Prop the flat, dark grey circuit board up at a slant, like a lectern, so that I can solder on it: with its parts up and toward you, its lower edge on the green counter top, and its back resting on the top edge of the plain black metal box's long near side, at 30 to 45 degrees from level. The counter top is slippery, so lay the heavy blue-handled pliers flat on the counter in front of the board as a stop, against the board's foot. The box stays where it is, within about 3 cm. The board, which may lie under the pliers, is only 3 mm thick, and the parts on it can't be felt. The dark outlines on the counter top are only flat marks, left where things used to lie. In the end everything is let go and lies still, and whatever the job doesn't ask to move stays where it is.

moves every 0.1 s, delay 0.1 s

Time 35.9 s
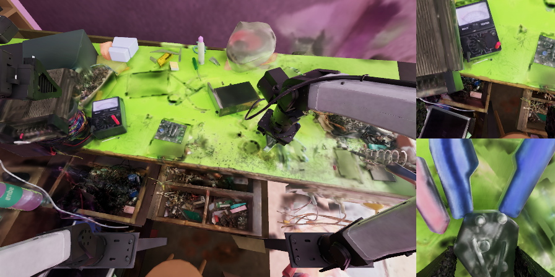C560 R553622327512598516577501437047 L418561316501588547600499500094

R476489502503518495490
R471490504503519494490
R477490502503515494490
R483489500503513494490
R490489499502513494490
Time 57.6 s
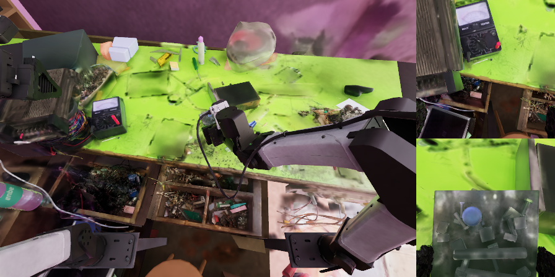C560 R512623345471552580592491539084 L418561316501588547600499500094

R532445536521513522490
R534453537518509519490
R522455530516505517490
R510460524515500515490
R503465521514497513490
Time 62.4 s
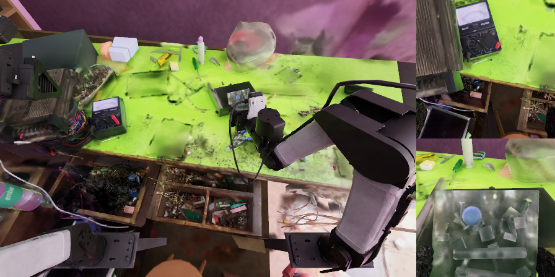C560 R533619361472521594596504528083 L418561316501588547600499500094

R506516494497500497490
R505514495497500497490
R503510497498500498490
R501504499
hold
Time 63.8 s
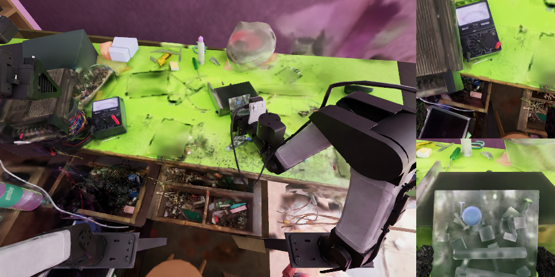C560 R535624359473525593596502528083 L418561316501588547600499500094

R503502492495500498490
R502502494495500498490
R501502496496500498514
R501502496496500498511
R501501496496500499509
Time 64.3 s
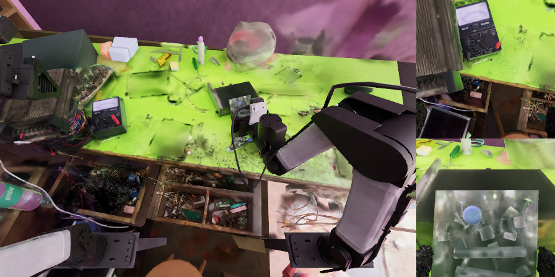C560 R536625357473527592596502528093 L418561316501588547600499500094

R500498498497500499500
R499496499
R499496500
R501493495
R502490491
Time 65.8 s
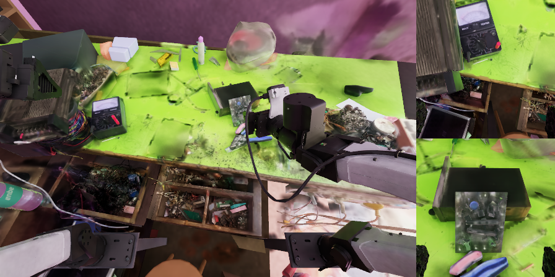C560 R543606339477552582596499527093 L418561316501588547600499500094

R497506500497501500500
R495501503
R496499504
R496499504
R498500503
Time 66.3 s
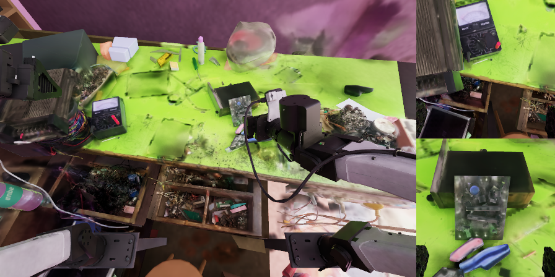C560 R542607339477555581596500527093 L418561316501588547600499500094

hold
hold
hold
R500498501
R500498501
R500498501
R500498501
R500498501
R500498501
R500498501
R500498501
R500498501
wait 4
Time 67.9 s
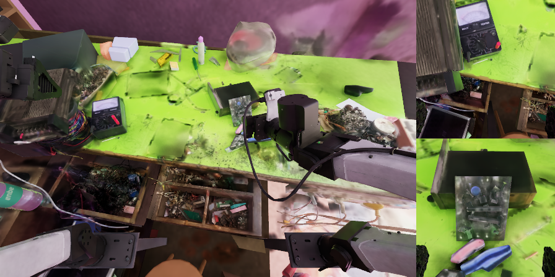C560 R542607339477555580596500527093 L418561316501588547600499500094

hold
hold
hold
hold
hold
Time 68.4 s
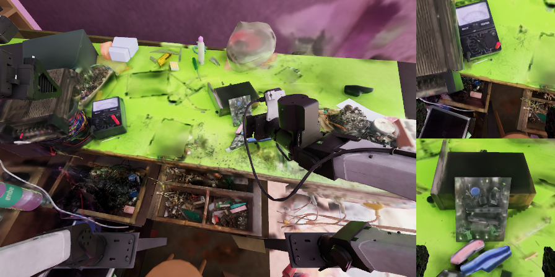C560 R542607339477555581596500527093 L418561316501588547600499500094

done
